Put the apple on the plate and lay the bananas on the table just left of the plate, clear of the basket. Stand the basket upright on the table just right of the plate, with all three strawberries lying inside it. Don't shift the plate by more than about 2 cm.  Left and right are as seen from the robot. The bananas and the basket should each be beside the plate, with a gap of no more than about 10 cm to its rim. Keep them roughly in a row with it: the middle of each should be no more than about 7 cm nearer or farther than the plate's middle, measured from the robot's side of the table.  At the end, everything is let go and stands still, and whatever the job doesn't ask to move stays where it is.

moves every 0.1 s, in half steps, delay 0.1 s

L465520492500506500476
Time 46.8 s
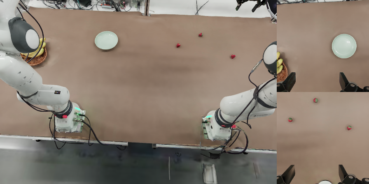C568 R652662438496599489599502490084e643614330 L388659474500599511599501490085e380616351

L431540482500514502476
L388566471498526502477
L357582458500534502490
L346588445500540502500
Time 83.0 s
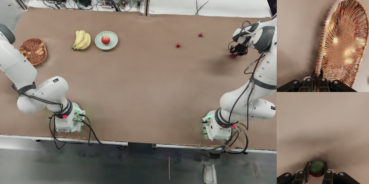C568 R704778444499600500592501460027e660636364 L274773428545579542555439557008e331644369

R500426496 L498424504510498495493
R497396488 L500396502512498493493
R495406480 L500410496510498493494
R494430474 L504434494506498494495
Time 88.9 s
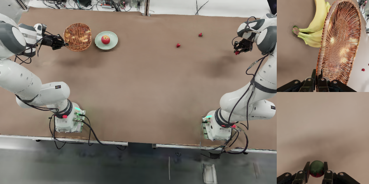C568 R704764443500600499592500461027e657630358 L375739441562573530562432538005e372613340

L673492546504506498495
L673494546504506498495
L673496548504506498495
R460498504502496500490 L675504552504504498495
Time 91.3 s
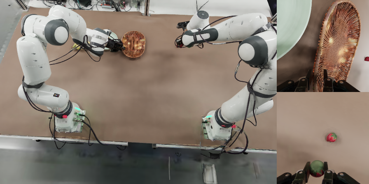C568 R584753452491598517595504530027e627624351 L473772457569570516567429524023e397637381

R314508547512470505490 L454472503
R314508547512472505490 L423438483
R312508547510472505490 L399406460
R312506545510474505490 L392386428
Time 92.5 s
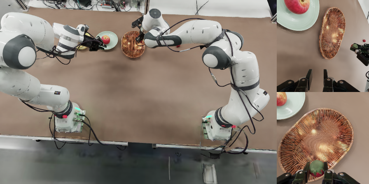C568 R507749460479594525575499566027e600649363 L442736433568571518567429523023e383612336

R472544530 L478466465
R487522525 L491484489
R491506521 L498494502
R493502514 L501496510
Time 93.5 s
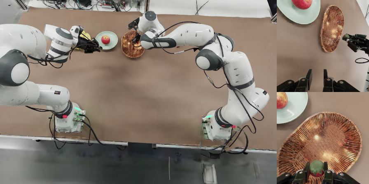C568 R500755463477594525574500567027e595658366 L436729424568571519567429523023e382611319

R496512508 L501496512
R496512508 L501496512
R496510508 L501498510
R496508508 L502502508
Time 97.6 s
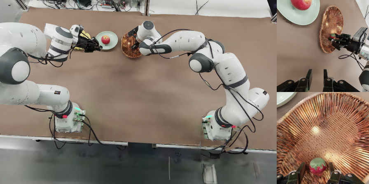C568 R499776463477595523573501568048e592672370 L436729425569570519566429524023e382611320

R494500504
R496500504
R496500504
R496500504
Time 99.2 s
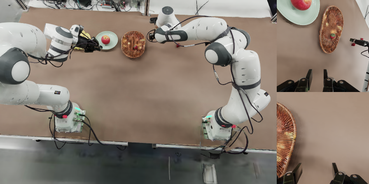C568 R543760471493598518598504517060e606648367 L436729425569570519566429524023e382611320

R685472485474576500500
R683470485476574499500
R679476485478568501500
R673482486480562501500
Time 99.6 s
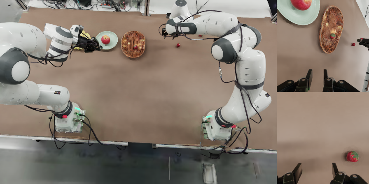C568 R570758474500600508598502482060e614644368 L436729425569570519566429524023e382611320

R631504480484548503500
R589526477486536503500
R542524469490524505500
R512516469492516504500
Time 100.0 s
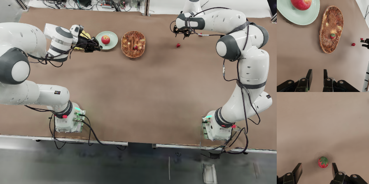C568 R591759476502600502593499463060e619643369 L436729425569570519566429524023e382611320

R500506474496512504500
R499500480496512504500
R499498480496512504500
R499498480496510504500
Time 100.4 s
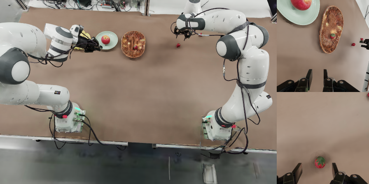C568 R592761475502600501592499462060e620643369 L436729425569570519566429524023e382611320

R499498480496510504500
R499498480496510504500
R499498480496510504500
R499498480496510504500
R499498480496510504500
R501496482498508502500
R503494486498506502500
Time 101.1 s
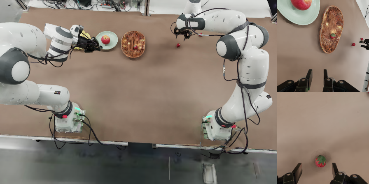C568 R591761474500600500591500459060e620643369 L436729425569570519566429524023e382611320

R503492488
R503490490
R504490492
R504488492
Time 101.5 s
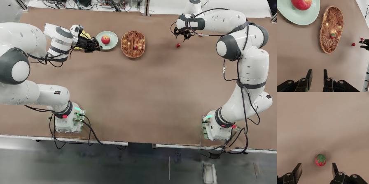C568 R591762473500600499591500458060e620643369 L436729425569570519566429524023e382611320

R504488492
R504488492
R504488492
R504488492
R504490492
R504492494
R504496496
hold
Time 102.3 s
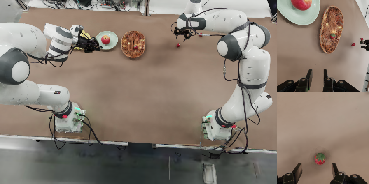C568 R591760472499600499590500457060e620642368 L436729425569570519566429524023e382611320

hold
hold
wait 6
R496536500502508500500
R494570498502516500500
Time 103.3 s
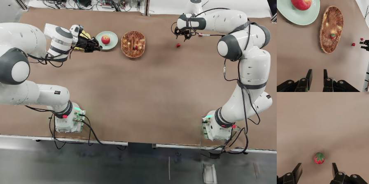C568 R592761472500600499590500457060e620642368 L436729425569570519566429524023e382611320

R494594500502514500500
R496610506500510498500
R497598512
R497580518
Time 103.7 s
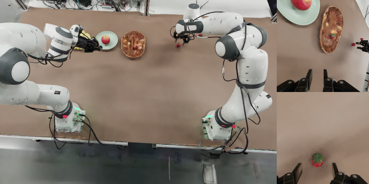C568 R591771469500600498587499451060e618644370 L436729425569570519566429524023e382611320

R495550522
R493526524
R493512524504500502460
R493508524504500502460
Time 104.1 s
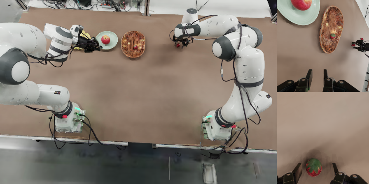C568 R592778469500600498587499451060e617648372 L436729425569570519566429524023e382611320

R493510522504500502460
R495510518502500500460
R495510518502500500472
R495510518502500500472
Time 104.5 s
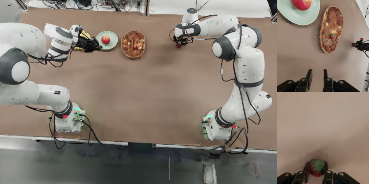C568 R592777469500600499587499450028e617648372 L436729425569570519566429524023e382611320

R495510518502500500472
R495510518
R495510518
R495512516
R497514512
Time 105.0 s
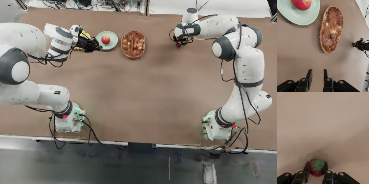C568 R591777470500600499587500450028e617648372 L436729425569570519566429524023e382611320

R498488506
R500458502
R502428496
R505400486
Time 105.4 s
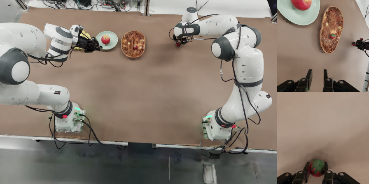C568 R591776473500600501587501450028e617649373 L436729425569570519566429524023e382611320

R507412480
R509434475
R508464473
R510488473
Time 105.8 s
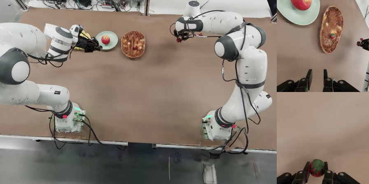C568 R590765474499600502587502450028e618644370 L436729425569570519566429524023e382611320

R510498473
R510498473
R511496477
R511494477
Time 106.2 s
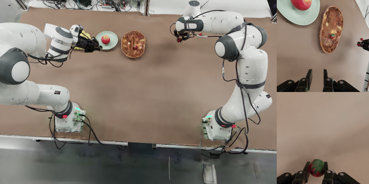C568 R590765473499600501587502450028e618644369 L436729425569570519566429524023e382611320

R509494479
R509494479
R509494479
R509494479
R509494479
R509492479
R507490484
R507490488
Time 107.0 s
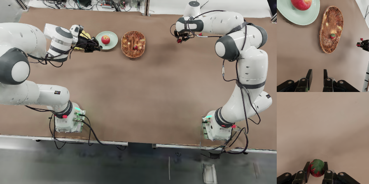C568 R591765472499600500587501450028e618643369 L436729425569570519566429524023e382611320

R506490492
R506494494
R506494496
R504496496
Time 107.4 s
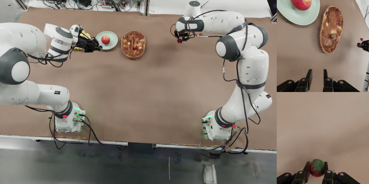C568 R591765471499600500587500450027e619643369 L436729425569570519566429524023e382611320

R504494496
R504494496
R504494496
R506494496
R506494496
R506496496
R504496498
R504496498
R504496498
R504496498
R504496498
R504496498
R504496498
R504498498
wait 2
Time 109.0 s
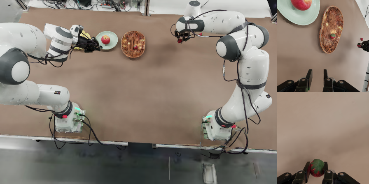C568 R591764470500600500587500450027e619642368 L436729425569570519566429524023e382611320

hold
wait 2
R460496504504490502490
R420494505508480502490
R368488510516464503490
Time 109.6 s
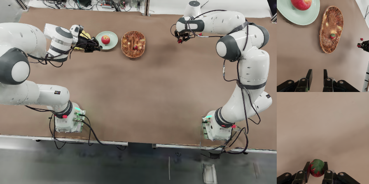C568 R590764470501600500588499452027e618642368 L436729425569570519566429524023e382611320

R329486516524450505490
R311484521528438506490
R311486523532430506490
R315490529532426506490
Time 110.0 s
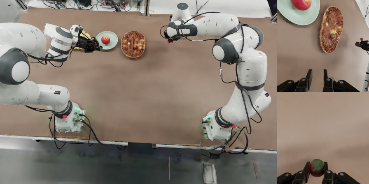C568 R566761469499599510596504473027e612642365 L436729425569570519566429524023e382611320

R320496535534424506490
R318500539534422506490
R316504543537422508490
R312508543535422508490
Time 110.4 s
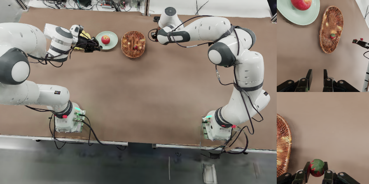C568 R540756469490597524599507512027e606644364 L436729425569570519566429524023e382611320

R308512544535424508490
R308524544532430506490
R306534544532434506490
R328564544526446506490
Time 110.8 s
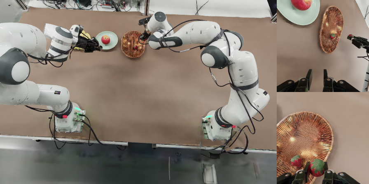C568 R513756470478592533588504548027e599653366 L436729425569570519566429524023e382611320

R350590545523456509490
R400604544517472509490
R441606546513484509490
R468586542508492508490
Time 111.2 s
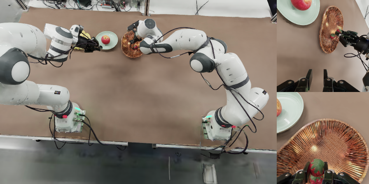C568 R494766470471589535576500565027e592670369 L436729425569570519566429524023e382611320

R482562537506494506490
R486532533506496506490
R486512527506496506490
R489512521504496506521
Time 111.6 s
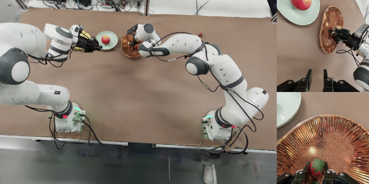C568 R492775473469588536575499566027e590679371 L436729425569570519566429524023e382611320

R491512519504496504521
R491514517504496504521
R491514517504496504512
R491514517504496504500
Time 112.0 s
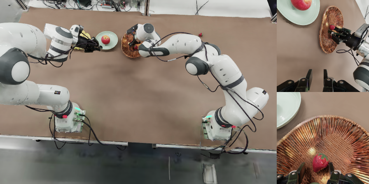C568 R492774473469588536575499566048e590680371 L436729425569570519566429524023e382611320

R491514517504496504500
R491514517502496504500
R491512517502496506500
R491506517502498506500
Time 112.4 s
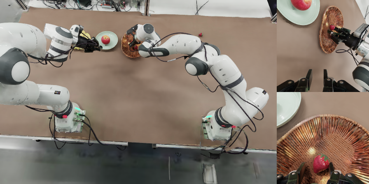C568 R492776474469588536575499566048e590681371 L436729425569570519566429524023e382611320

R493500512502498506500
R495500510
R510466493
R525432480498498502500
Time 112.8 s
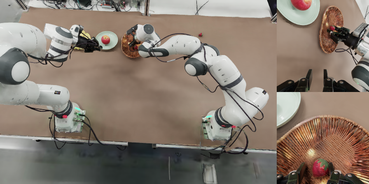C568 R492776474468587537575499567048e590681371 L436729425569570519566429524023e382611320

R571408476496496498500
R618390471492494494500
R665400478487494491512
R693416482485492489512
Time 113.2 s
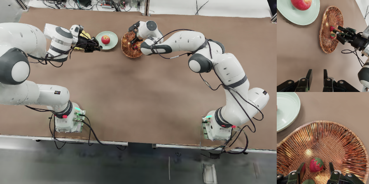C568 R495768475468587537574498567048e593674371 L436729425569570519566429524023e382611320

R706444488483490487511
R706466490481490485500
R698482492479490487500
R688486497479490487500
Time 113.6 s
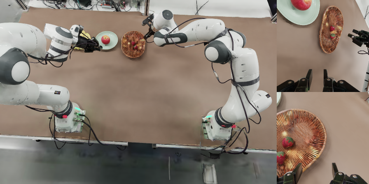C568 R527758480474591532571496570060e610655373 L436729425569570519566429524023e382611320

R682488501479490489500
R679484503479490489500
R675482506479490489500
R673480508479490489500
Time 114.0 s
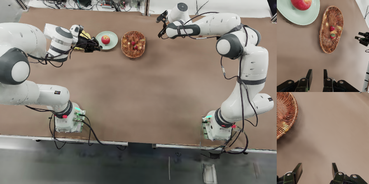C568 R556758485481595524568495573060e622649375 L436729425569570519566429524023e382611320

R671480510481490489500
R667478514481490491500
R664478520481490491500
R664478524482492493500
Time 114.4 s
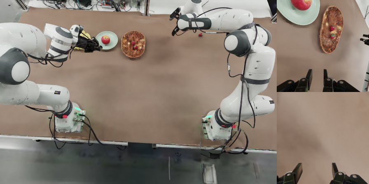C568 R585758489489598515564495577060e632648376 L436729425569570519566429524023e382611320

R664482530484492493500
R662488536484492493500
R663494540486492495500
R661498544486492495500
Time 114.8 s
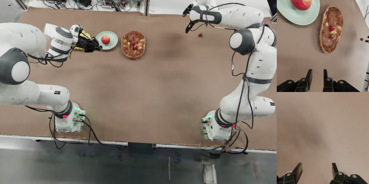C568 R613754493496600508560496580060e640649377 L436729425569570519566429524023e382611320

R661506548488492497500
R661510548488494497500
R621530543492494498500
R582548533494496500500
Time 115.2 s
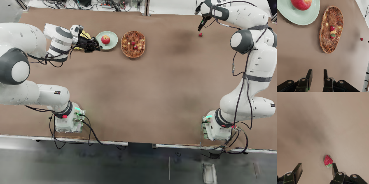C568 R639755498501600501558499582060e646657381 L436729425569570519566429524023e382611320

R537544524
R511528513
R498508508
R496492504
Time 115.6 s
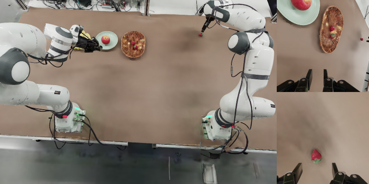C568 R646762502501600500558500582060e648665385 L436729425569570519566429524023e382611320

R496486502
R496488500
R498492500
hold
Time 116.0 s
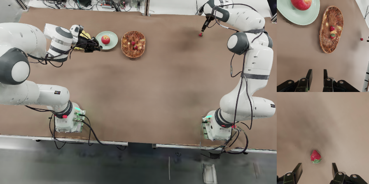C568 R646761502501600500557500582060e648666385 L436729425569570519566429524023e382611320

hold
hold
R496536496498484502500
R494570494500468502500
R494594496500474502500
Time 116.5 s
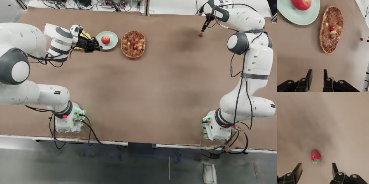C568 R646762502501600499554500584060e648667385 L436729425569570519566429524023e382611320

R496606500502484502500
R498588504502494502500
R498566506
R499532510
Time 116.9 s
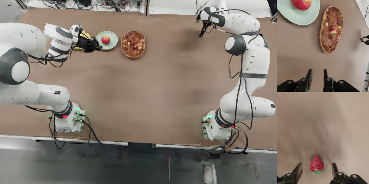C568 R646776500501600497546502589060e648672387 L436729425569570519566429524023e382611320

R499510514506498502500
R499498514506498502460
R499496512506500502460
R499498510504500502460
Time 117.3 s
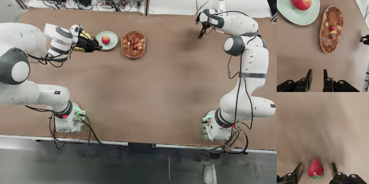C568 R646779500501600497545502589049e648674387 L436729425569570519566429524023e382611320

R498502506504500502460
R496504504504500502472
R496504504504500502473
R496504504504500502473
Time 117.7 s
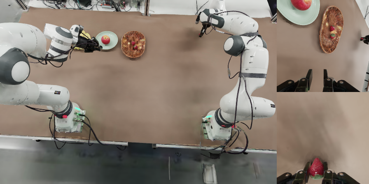C568 R646778501501600498545501589027e648674387 L436729425569570519566429524023e382611320

R496504504504500502473
R496504504
R498504502
R498504498
R500504496
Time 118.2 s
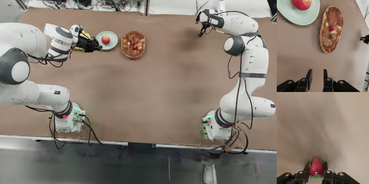C568 R646778502501600500545500589027e648674387 L436729425569570519566429524023e382611320

R500478492
R499454490
R501420486
R501392482
R503408476
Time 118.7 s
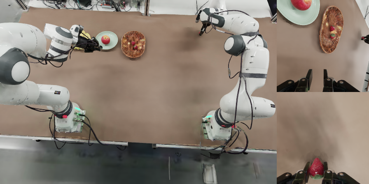C568 R645774503501600502545498589027e648673387 L436729425569570519566429524023e382611320

R502436470494500500490
R502468468492502500490
R502490470492502502490
R502496474492502502490
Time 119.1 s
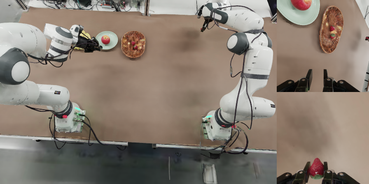C568 R645765503501600503545497589027e648667385 L436729425569570519566429524023e382611320

R503494476494502502490
R503490480494502502490
R503490480494502502490
R503488482494502502490
